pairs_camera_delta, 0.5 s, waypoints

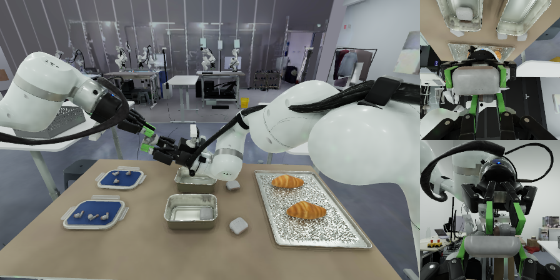R -213 8 612, -89 -34 -30, -13 -44 89, 60. L -199 -30 611, 78 52 35, -13 -42 90, 23. Camera 575, 1 -90 -44

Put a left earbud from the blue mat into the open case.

R: position x=+0 y=+0 z=-1 rotation rx=+0.0 ry=-0.2 rz=+0.0 grip=-40 | L: position x=+2 y=+0 z=-4 rotation rx=+0.4 ry=-0.3 rz=-0.7 grip=+40
